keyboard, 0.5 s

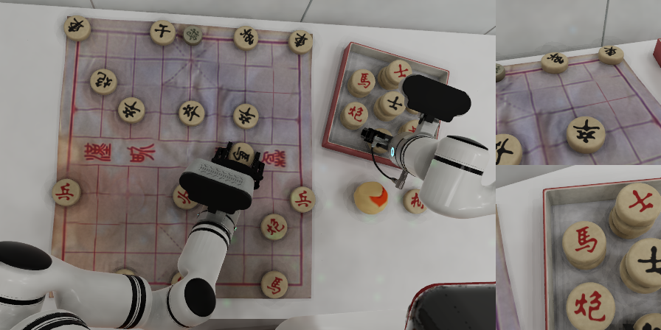R 342 839 197, 11 94 33, 94 0 -33, 45. L 86 843 164, 25 68 68, 94 -1 -34, 45. Camera 870, 11 98 17, 99 -11 0

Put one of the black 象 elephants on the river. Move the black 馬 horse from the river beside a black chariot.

R> r44 w1 x7 L> r23 w1 x7
